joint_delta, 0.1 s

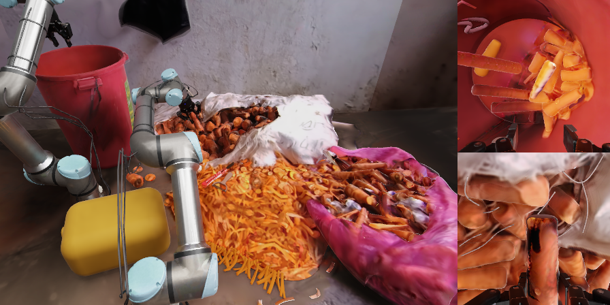R joints -29 -151 -25 -85 70 -189, 637 357 191, 38 -4 -92, 86 -36 37, 38. L joints 132 -105 65 -67 -89 -3, 180 666 614, 20 20 -96, -71 71 0, 56. Camera -88 -784 982, 52 61 -61, 76 -65 0

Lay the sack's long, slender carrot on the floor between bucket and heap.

R513555417490547562462 L500500500500500500501
